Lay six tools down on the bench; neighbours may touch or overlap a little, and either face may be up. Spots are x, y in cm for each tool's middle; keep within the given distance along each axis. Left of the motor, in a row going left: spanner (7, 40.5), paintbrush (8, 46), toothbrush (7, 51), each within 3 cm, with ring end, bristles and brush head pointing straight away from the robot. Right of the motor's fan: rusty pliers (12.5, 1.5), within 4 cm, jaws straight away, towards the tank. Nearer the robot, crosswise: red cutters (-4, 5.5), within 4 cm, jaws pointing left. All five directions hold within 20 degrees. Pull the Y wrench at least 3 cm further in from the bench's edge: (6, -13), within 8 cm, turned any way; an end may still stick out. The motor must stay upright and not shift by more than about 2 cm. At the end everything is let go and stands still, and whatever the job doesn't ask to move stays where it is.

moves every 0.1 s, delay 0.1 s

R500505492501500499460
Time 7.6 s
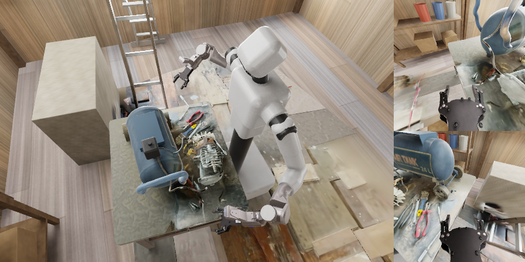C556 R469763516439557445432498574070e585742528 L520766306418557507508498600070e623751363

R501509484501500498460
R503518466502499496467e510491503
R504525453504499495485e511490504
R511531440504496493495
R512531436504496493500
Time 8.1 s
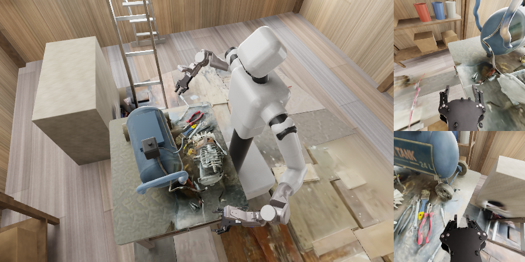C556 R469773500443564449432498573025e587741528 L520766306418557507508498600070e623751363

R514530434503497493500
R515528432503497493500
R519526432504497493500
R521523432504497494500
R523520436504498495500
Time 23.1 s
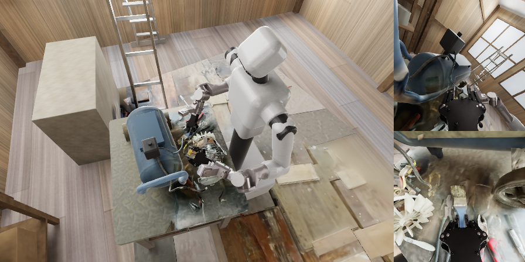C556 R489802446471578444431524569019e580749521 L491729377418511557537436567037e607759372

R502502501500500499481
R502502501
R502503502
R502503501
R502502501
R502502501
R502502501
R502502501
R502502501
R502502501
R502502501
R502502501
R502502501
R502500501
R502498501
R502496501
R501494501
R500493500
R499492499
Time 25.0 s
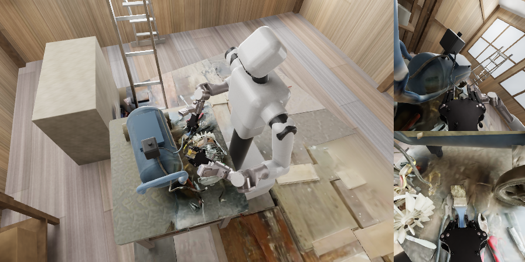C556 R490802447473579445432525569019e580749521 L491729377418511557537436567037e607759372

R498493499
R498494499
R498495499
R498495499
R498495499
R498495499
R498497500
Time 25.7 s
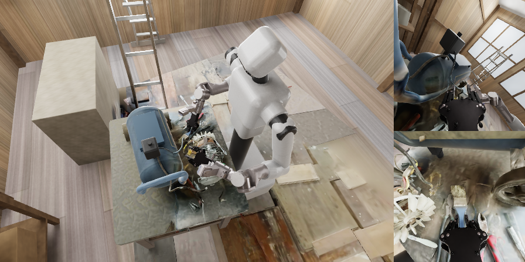C556 R490800447472578444432525569019e580749521 L491729377418511557537436567037e607759372

R499498500
hold
hold
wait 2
R500496500 L498499505502501501500
R500491500 L496498511503501502500
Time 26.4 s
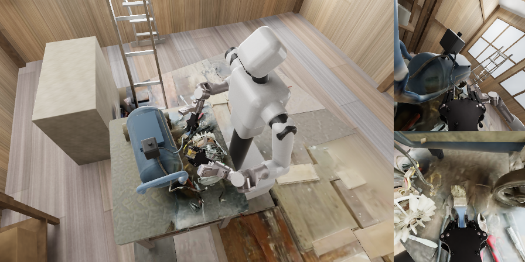C556 R490799447472578444431525569019e580749521 L490729377418510557538435566037e607760373

R500484500499500501490 L493495526507502500500
R500478500498501502490 L490493538510502498500e492504521
R501475497493501501490 L489489548515504493500e489503512
R502473494487501499490 L489489552518506488500
R502472493483501497490 L490490551517507484500
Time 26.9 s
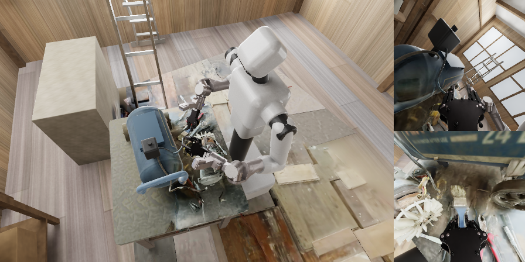C556 R490788445471571436431531566019e582748520 L485725393421505561534421550037e602761377

R502471491481502496490 L490490550518508481500
R502467490479503495490 L492491539514507484500e482499472
R503463488477503493490 L495494531510506486500e489496459
R502459487476503492490 L499503515502504493500
R501456485475503490490 L500503504
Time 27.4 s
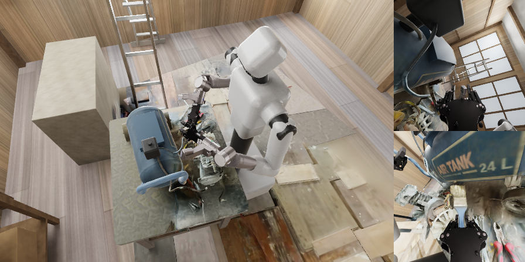C556 R493769438476544413438562548019e586748514 L482721408428508569519407531037e595761370

R496454483474504490490e500506480 L500503501e505496483
R492454482474505491490e499507478 L500502501e506495480
R490456482475505490490 L501504501
R487454481475505490490
R483453481474505490490e495507455
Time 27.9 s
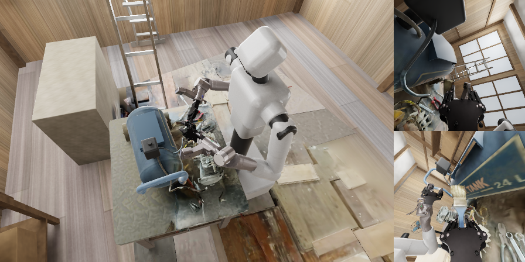C556 R490745429474505404455588517019e587751501 L482721409428508569519407531037e596760365

R482454481474505490490e495504471 Le504495484
R482459479475505489490 Le504495482
R481463477475504488490
R479473473478503487490e490505497
R478482469482503487490e487507499
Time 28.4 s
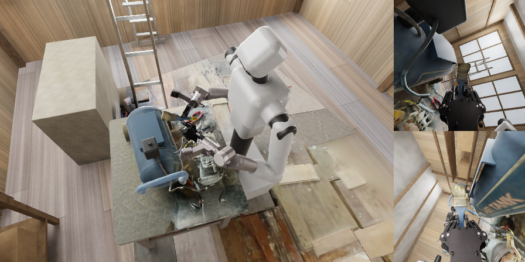C556 R479724419461470413474594479019e584753489 L482722409428509569518407531037e597759362

R487489466489501491490
R495491465494500495490 Le502496489
R498491474497500498490e490504503 Le502496489
R502494481e490505511
R503498489 L500499500500500500462
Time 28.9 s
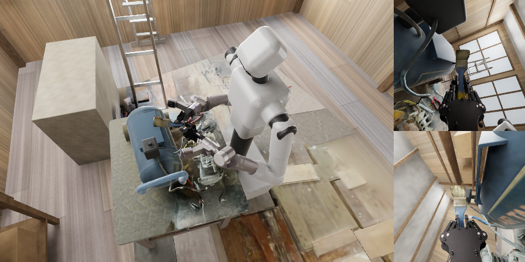C556 R475720406456464418482593469019e580755488 L482722409428508569519407531037e598758360

R502500495 L499499500500500500462
R501500498 L499500500500500500475
L500500500500500500480
R501501498 L500500500500500500480
L500500499500500500480
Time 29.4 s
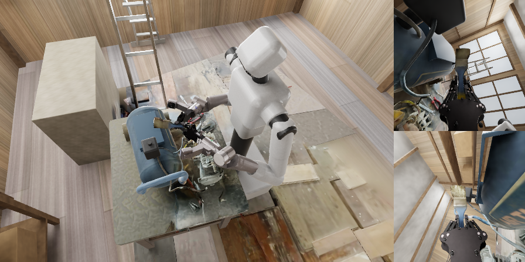C556 R475720405456464418482593468019e579756490 L482722409428509569519407531021e598758359

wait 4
R500500499500500500516
R500500499500500500516
R500501500500500500514
R499500502
hold
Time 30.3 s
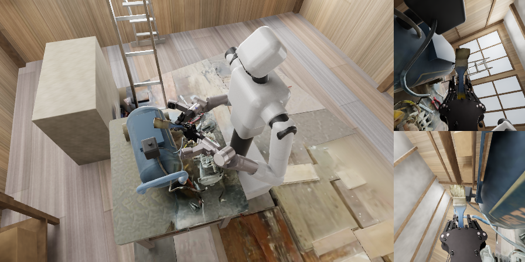C556 R476720405457464417482593469034e578756491 L482721409428508569519407531021e598758359

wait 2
R499502510 L504500496500500501490
R498504518 L508500491499499503490
R500519528507499503500e493500545 L515502483498499504490
R503532534515498506500e490497563 L522502479497500505490
R507543529524497510500 L528503467495499506490e544483485
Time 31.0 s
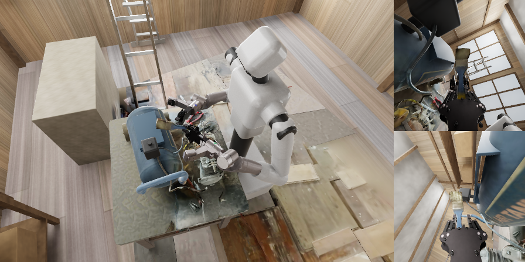C556 R476726415459470414478595477034e577755501 L488721403428505569525409533021e606755358

R511543521526497512500 L532502460495498507490e551477482
R512542517526497512500 L535506451493497505490
R513543516526496512500 L537506447493496503490
R513543516527495512487 L539508443491493501490e550471502
R512542516527495512487 L540510444491492500490e551467505
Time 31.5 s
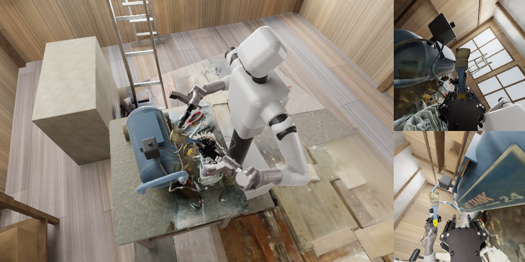C556 R481748424468505406458588519031e574749524 L506720380425504565533416543021e628746357

R512541516526495513491 L544518449489492497490
R512542517525495513500 L545521450489491494490
R514542518525494512500 L543529453489489492490e543461521
R515542519525494512500 L540537457488488491490e544452520
R515541521525493513500 L533551463487489488490
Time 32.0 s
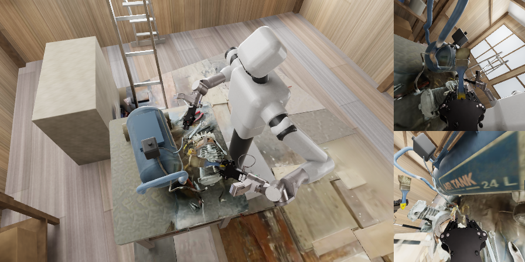C556 R486770433470541414436558550022e571740539 L527732356417523551519426565021e648731365

R516542522525493512500 L525556465486488487490
R516541524525493512500 L519558469485487488490
R518540525524492512500 L515560471485487489490e511485517
R518536525522492512500 L513562478485489488490e508489516
R518533524521493511500e499484512 L514565482484489487490
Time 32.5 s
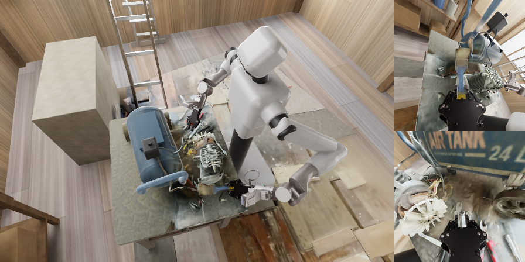C556 R492790447465567435420516558022e568731549 L536762339417552520489448585021e656721375

R515523518515494507500e501489507 L514564492483490487490
R512515511509496504500 L514564503482492486490
R506507506504498502500 L513556513484494486490
R505503501 L513549518486495487490
L509532517490497491490
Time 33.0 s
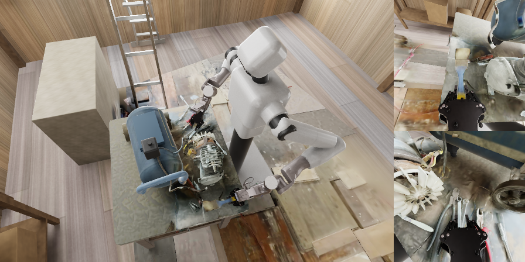C556 R496797452463574444416500555022e567727552 L544792336432572487467486593021e657721382

L507520515494498494490
L503509507497499498490
L501503505
L502501502
L502501501
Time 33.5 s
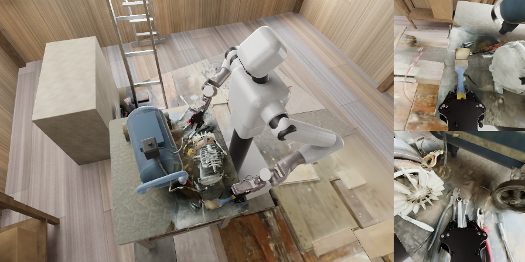C556 R496797452463574444416500555022e568726552 L545797340436574482465493593021e657721385

hold
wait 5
R502506501 L502505501501500498490
R504512501 L503510501501500496490
R504514503 L502511500501500496490
R502511503501501500500 L500508500501501497490
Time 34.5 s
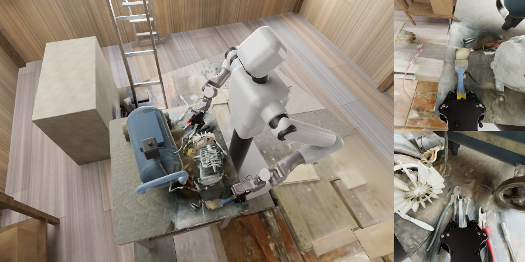C556 R498801452464574443416501554022e568727552 L546800341439578483464492593021e656722385

R500508502 L500506500
R500505500 L499504500500500498490
R499504501500501500478 L499502500500500499514
R499504502500501500478 L498499499500501500514
R500503501500501500489 L499500499500501500512
